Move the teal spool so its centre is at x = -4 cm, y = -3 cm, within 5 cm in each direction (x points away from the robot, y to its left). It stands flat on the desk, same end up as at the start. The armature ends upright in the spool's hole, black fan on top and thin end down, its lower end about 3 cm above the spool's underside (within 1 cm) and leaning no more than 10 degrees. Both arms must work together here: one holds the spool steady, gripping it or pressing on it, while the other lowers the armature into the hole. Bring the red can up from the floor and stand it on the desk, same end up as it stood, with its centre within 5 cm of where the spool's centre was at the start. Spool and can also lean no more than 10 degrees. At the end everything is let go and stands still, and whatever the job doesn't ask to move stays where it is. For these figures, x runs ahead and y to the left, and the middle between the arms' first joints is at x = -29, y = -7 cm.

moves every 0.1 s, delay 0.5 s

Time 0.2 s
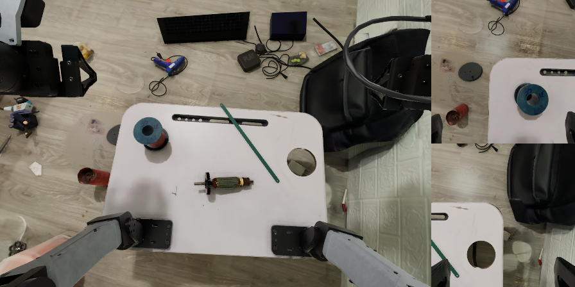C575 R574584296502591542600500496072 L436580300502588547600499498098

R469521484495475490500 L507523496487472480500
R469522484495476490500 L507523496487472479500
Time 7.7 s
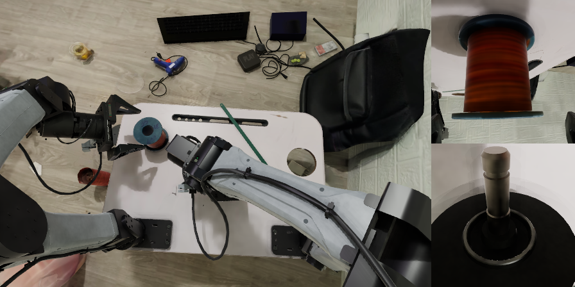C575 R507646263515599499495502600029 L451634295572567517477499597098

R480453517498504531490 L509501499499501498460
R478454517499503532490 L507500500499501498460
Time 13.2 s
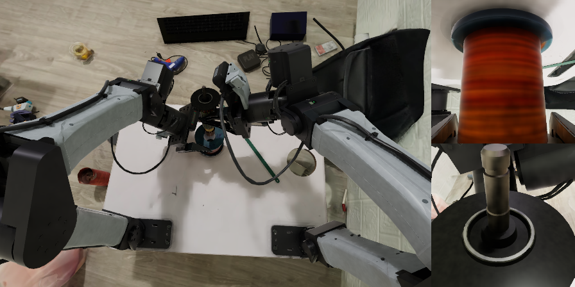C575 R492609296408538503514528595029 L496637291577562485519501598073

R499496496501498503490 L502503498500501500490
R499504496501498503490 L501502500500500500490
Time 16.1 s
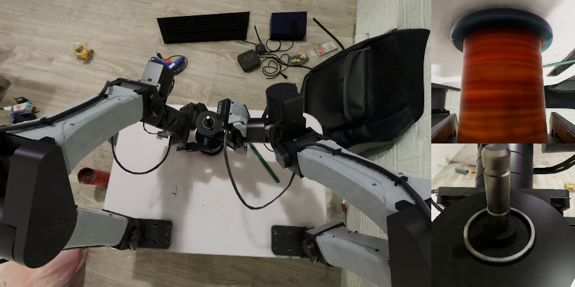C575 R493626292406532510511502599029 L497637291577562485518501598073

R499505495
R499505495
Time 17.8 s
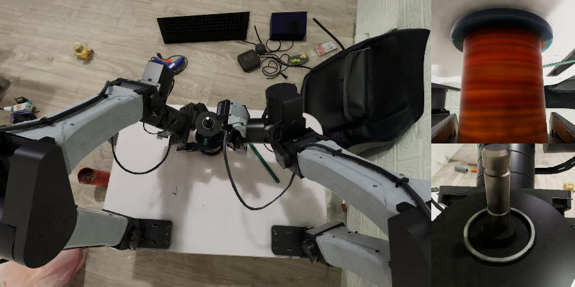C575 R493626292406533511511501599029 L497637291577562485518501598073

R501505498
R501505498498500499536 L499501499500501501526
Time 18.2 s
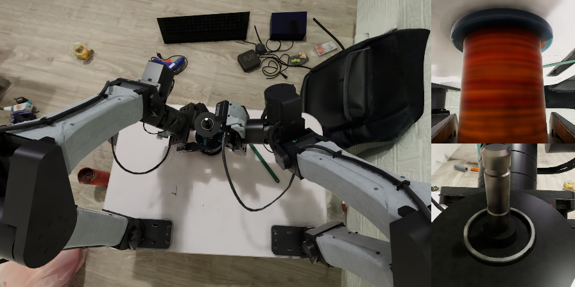C575 R492626292406533511512500599029 L497637291577562485518501598073

hold
R501500502 L499497500
R501499503 L499497500
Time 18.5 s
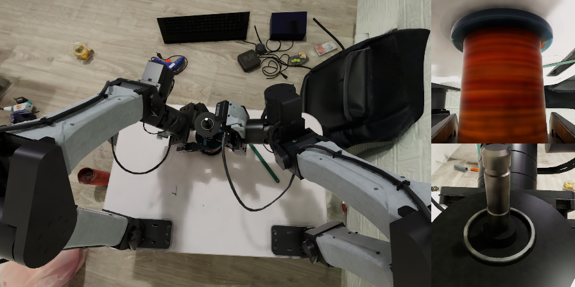C575 R492626291406534510511501599036 L497637291577562485518501598076

R506498503 L496494501
R512497502 L492491502
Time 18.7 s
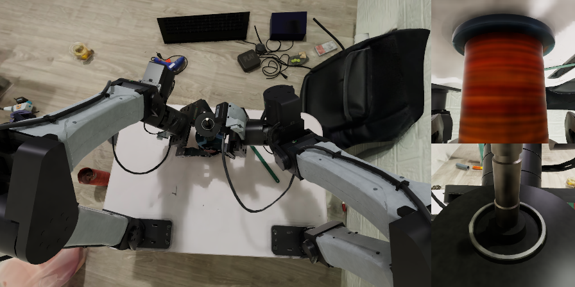C575 R492627290407534510511503599063 L497638291577562484518502598097

R522493501 L483483505
R530487502503500502500 L475475511504500500500
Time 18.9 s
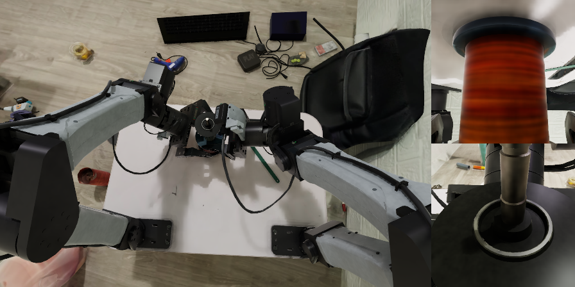C575 R492627290407535509511503599063 L497639291577562484518502598097

R535480501505499503500 L468468519508500499500
R536475500507498503500 L464465519510501499500
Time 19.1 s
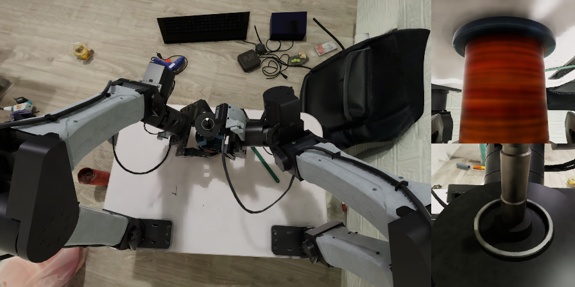C575 R492627290407535509511503599063 L497639291577562484519502598097

R536464502510497504500 L451470516513504504500
R535454506513496505500 L440475512515507508500
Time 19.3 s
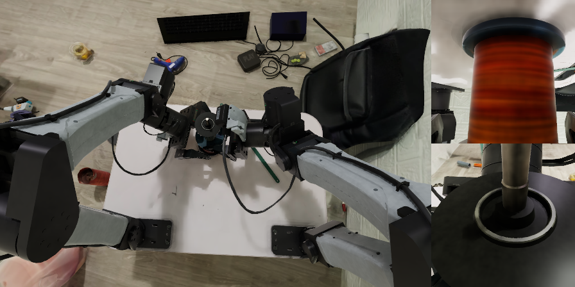C575 R494629290407536509512505599063 L496638289576562481520506598097

R532452508516496506500 L427488506518511515500
R529455509519496506500 L419499501520514520500
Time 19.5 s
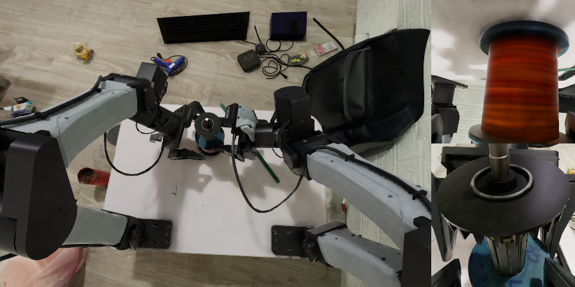C575 R500628289408538509514509599063 L491636289576562480518509598098

R521463510519496505500 L413506495520516524500
R515470511518496504500 L410506492519517527500
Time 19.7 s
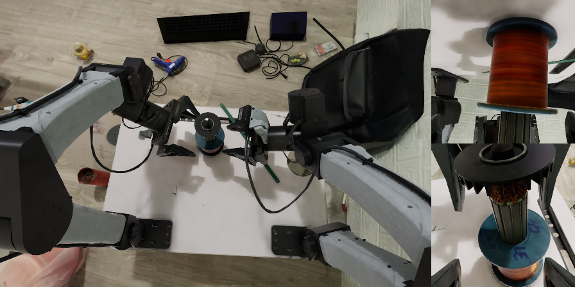C575 R507628287409540508515514598063 L485631290577561480517510598098

R508479511515497504500 L409504490517518528500
R505486511512499503500 L408501488516518529500
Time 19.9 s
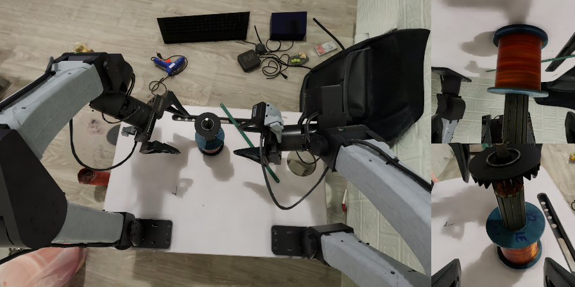C575 R513623286409540507515518597063 L476627291574564481517508598098

R503489510508500503500 L407502486516518530500
R503490509505501503500 L407504485515518531500
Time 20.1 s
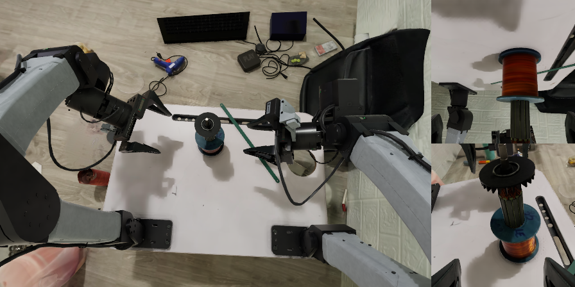C575 R517618285408538507514516598063 L463628290568571484520503598098

R503490509504501503500 L411513484514517531500
R503490509504501503500 L417522479511517530500
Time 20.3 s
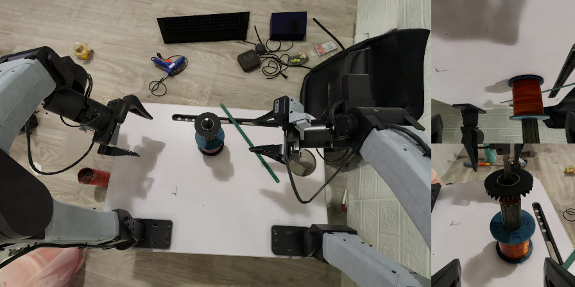C575 R519615286407537508512509599063 L450630289559579485525499597098

R503490509504501503500 L430536473507515526500
R503490509503501503500 L441545471504514523500
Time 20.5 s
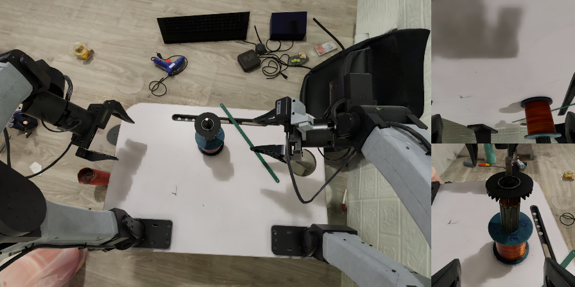C575 R519614286407537508511505599063 L434633286546588488533496594098

R503490509503501504500 L456550472502512519500
R503490510503501504500 L466553473500511516500
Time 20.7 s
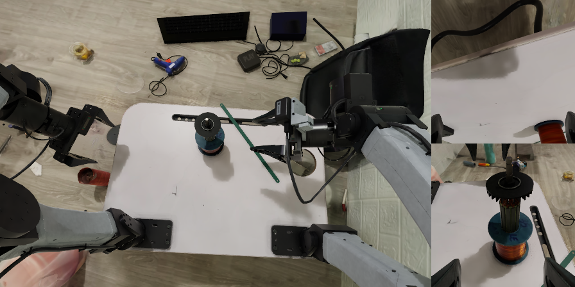C575 R519614286407537508510505599063 L422635286535593493537493592098

R503490510503502503500 L476551474498509511500
R503490510503502503500 L480546476498507509500
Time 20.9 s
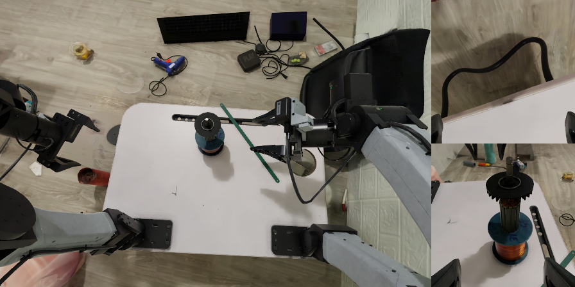C575 R519614286407537508510505599063 L410642284521598500544491590098

R503490509503502503500 L483535481498506508500
R503490509503502503500 L485528484498505507500
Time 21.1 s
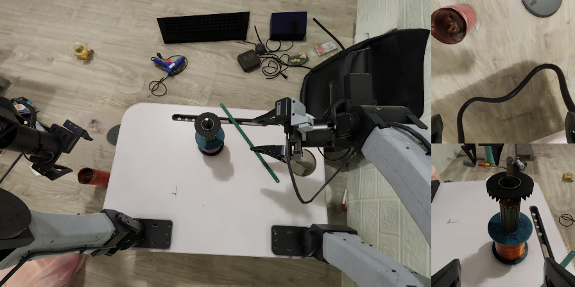C575 R519614286407537508510504599063 L400651281508600505549492587098

R504490509503502503500 L488517488498503505500
R503490509502502503500 L490510490498502504500
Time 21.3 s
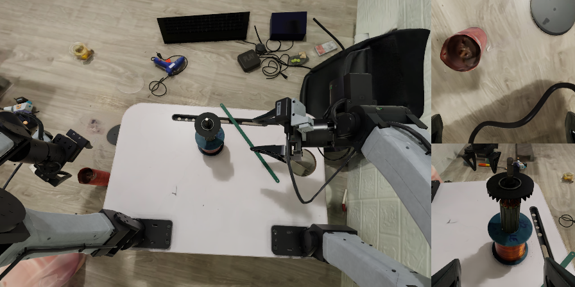C575 R519614286407536508510504599063 L395661278500600508553494584098

R503490509502502503500 L491503493498501504500
R503490509502502503500 L491499494498500503500
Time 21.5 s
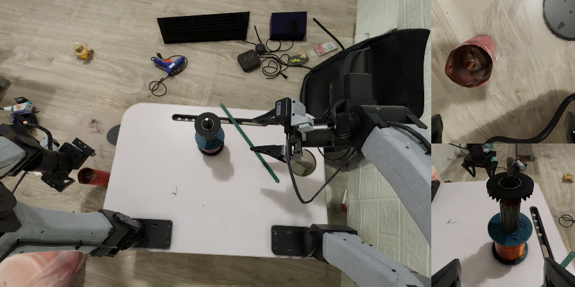C575 R519614286407536508510504599063 L393670276496600509556495583098

R503490509502502503500 L492497495498500503500
R503490509502502503500 L491497495499499503500
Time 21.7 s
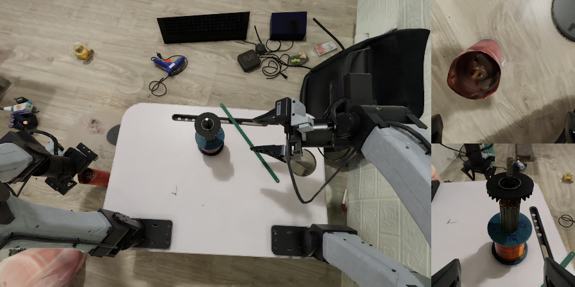C575 R519614286407536508510504599063 L392675274494599509558496581098

R503491508502501503500 L492496496499499503500
R502494506 L492496496499499503500
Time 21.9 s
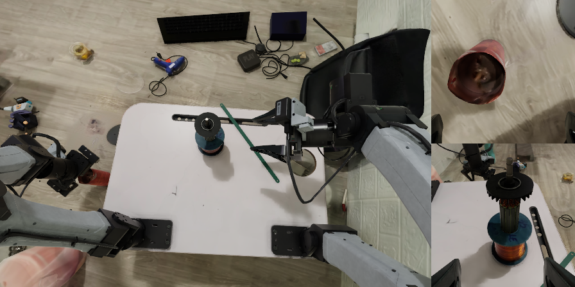C575 R519614286407536508510504599063 L391677273493599509559497580098

R501497503 L492496496
L492496496
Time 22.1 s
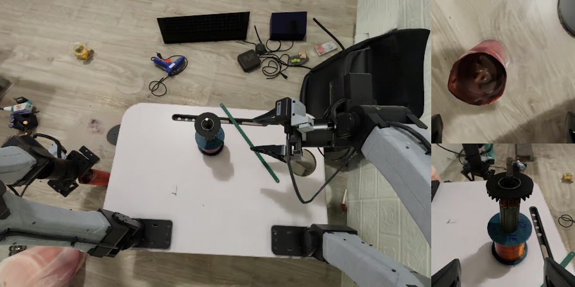C575 R519614286407536508510504599063 L391678273493599509560497580098

L492496496
L492496496499499503500
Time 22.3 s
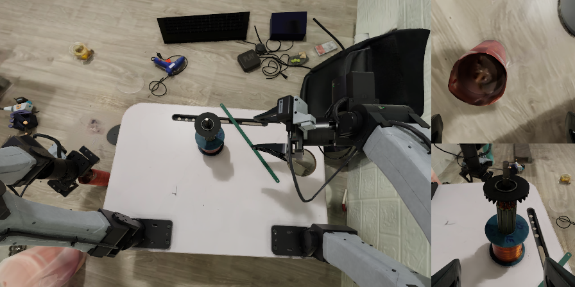C575 R520613287407535509511503599063 L391678273493599509560497580098

L492496496499499503500
L491496496499499503500
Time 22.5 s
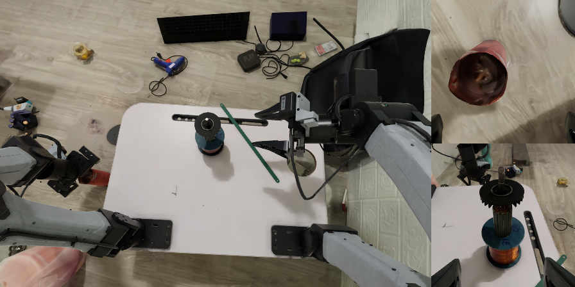C575 R520612288406534510511502599063 L391678273493599509560497580098

L492496498
L494496499
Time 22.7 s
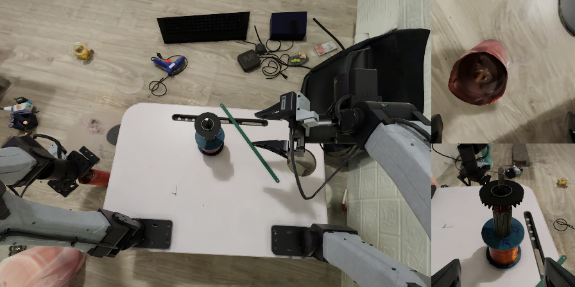C575 R520612288406534510511502599063 L391678273493599509560497580098

L495496501
L495496501
L495496501
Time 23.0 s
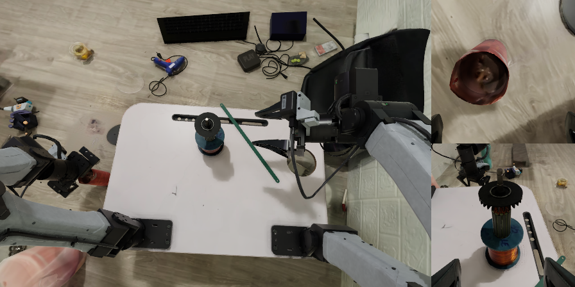C575 R520612288406534510511502599063 L391678272493599508560498580098

L495496501
L495496501
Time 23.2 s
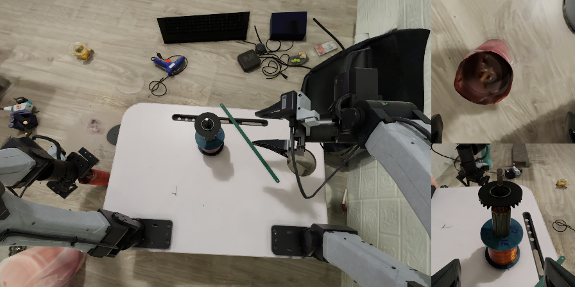C575 R520612289406533510511502599063 L391678272492599508559498580098

L495496501
L495496501
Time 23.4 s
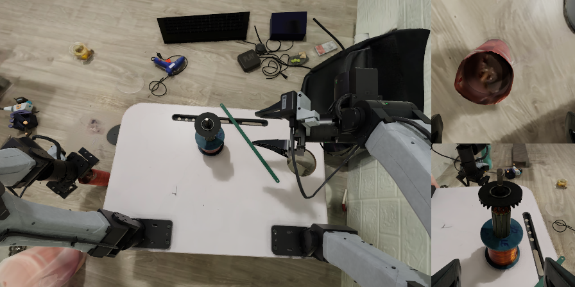C575 R520612289406533510511501599063 L391678272492599508559499580098

L496496502
L496496502
L496496502
L496496502
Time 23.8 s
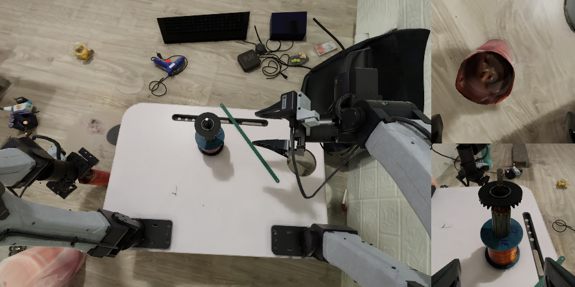C575 R520612289406533510511501599063 L390678272492599507559499580098

L492504499501498501500
L489513495501496501500
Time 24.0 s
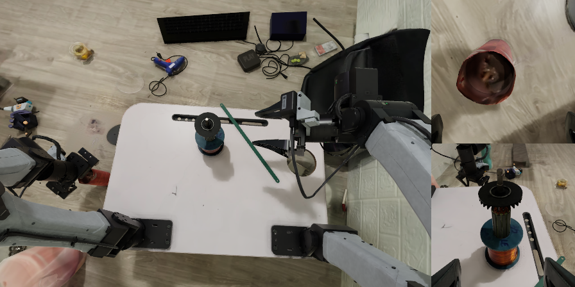C575 R520612289406533510511501599063 L390678271492599507559499580098

L490526495500496500500
L495538494498497498500
L499541497498499497500
L498539499
L496532502
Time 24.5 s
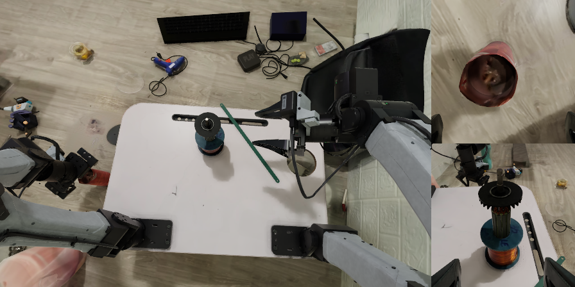C575 R520612289406533510511501599063 L388678271490599508558499581098

L495527504
L495519503
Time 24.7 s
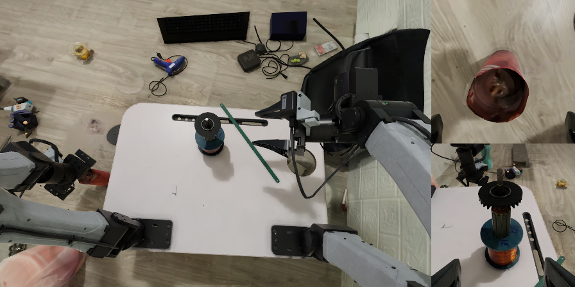C575 R520612289406533510511501599063 L386682271488599509556499583098

L496514503
L497508502500500500495
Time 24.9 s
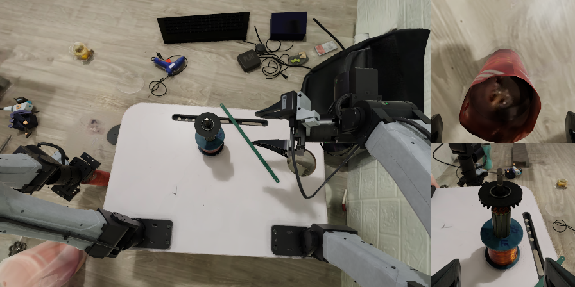C575 R520612289406533510511501599063 L387689270490599508556499583098

L497505502500500500495
L498504502500500500490
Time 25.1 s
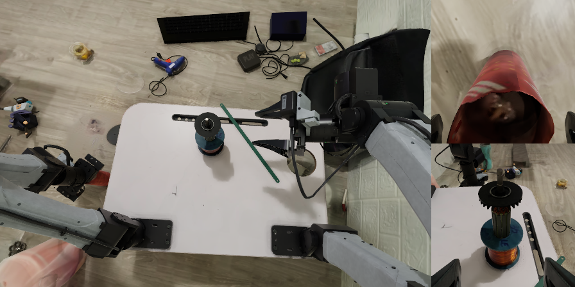C575 R520612289406533510511502599063 L386694270490599507556500583098

L498504502500500500490
L498504502500500500490
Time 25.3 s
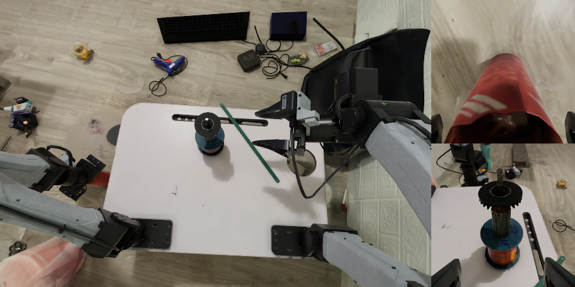C575 R520612289406533510511502599063 L386697270490599507556500583098

L498504501500500499490
L499504501500500499490
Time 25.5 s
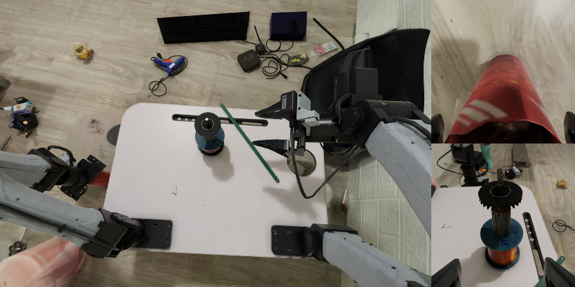C575 R520612289406533510511502599063 L386698270490599507556500583095

L498504501500500499490
L499504501500500499490
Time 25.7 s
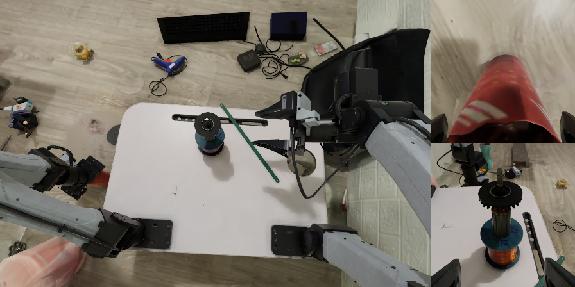C575 R520612289406533510511502599063 L386698270490599507556500583085

L499504501500500499490
L499504502500500499490
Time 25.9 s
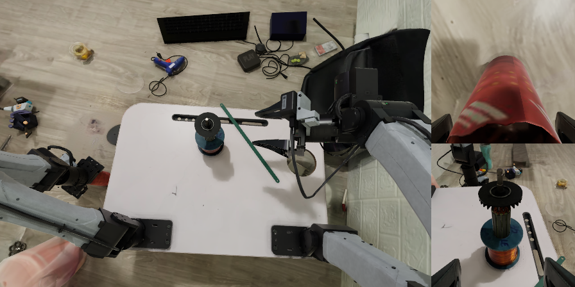C575 R520612289406533510511502599063 L386698270490599507556500583080

L499504502500500499490
L499504501500500499490
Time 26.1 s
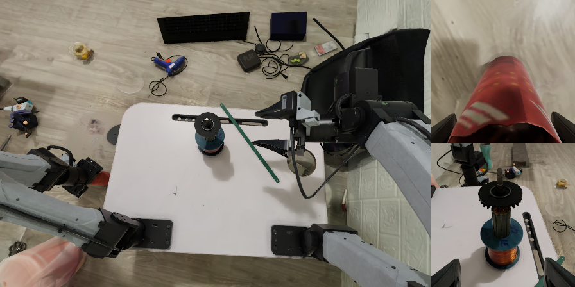C575 R520612289406533510511502599063 L385698270490599507556500583070

L500504501500500499490
L500504501500500499495
